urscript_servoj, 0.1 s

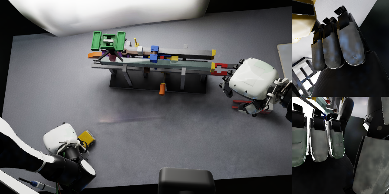R joints -26 -29 41 -63 17 0, 343 -138 168, -45 54 -71, -73 -68 -5, 29, tips 48 101 69, 50 47 74, 23 76 8, 36 74 -7, 49 74 -22. L joints 77 -54 30 88 86 -98, 200 352 21, 25 -24 -94, 69 73 -1, 45, tips 26 -114 65, 26 -44 68, 13 -81 2, 28 -79 -10, 44 -78 -23. Camera 142 22 852, 28 12 -95, 7 -99 -11
servoj([-0.4621, -0.5003, 0.7234, -1.1068, 0.2975, 0.0020]) # right
rq_move(177) # right
set_thumb([0.048, 0.101, 0.069]) # right
set_index([0.050, 0.047, 0.074]) # right
set_middle([0.023, 0.076, 0.008]) # right
set_ring([0.036, 0.074, -0.007]) # right
set_little([0.049, 0.074, -0.022]) # right
servoj([1.3523, -0.9373, 0.5209, 1.5341, 1.5055, -1.7044]) # left
rq_move(136) # left
set_thumb([0.026, -0.114, 0.065]) # left
set_index([0.026, -0.044, 0.068]) # left
set_middle([0.013, -0.081, 0.002]) # left
set_ring([0.028, -0.079, -0.010]) # left
set_little([0.044, -0.078, -0.023]) # left

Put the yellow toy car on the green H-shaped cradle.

rq_move(159) # right
set_thumb([0.048, 0.100, 0.069]) # right
set_index([0.050, 0.048, 0.074]) # right
servoj([1.3468, -0.9203, 0.5031, 1.5318, 1.5084, -1.6999]) # left
rq_move(255) # left
